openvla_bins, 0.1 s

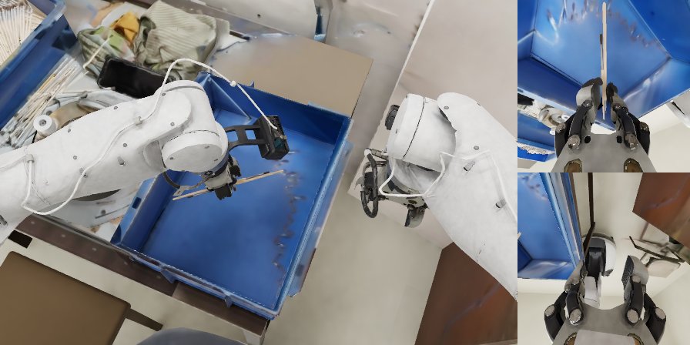R 207 52 808, 0 36 93, 95 30 -12, 67. L -55 19 884, 17 32 93, 29 89 -36, 7. Camera 996, 0 -37 -93

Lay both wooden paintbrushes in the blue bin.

128 128 128 128 128 128 144 129 133 140 128 127 128 0
